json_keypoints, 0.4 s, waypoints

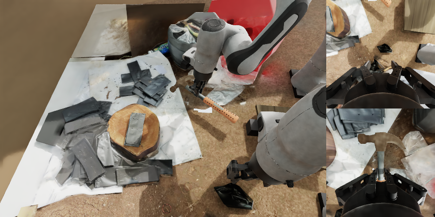R 525 -121 84, 0 2 -100, -55 -84 -2, 20. L 401 298 287, 0 0 -100, -100 -6 0, 68. Camera 589 463 806, 9 -54 -83, -99 -16 0
{"right": {"points": [524.8, -122.7, 204.0, 536.0, -104.2, 84.4, 514.3, -137.2, 83.7]}, "left": {"points": [400.7, 299.0, 407.3, 357.0, 296.0, 287.3, 444.4, 300.9, 287.2]}}

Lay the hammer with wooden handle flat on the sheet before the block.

{"right": {"points": [550.9, -61.8, 212.3, 559.6, -53.7, 92.3, 541.6, -69.1, 92.3]}, "left": {"points": [400.9, 298.2, 407.3, 357.1, 295.8, 287.3, 444.5, 300.6, 287.2]}}
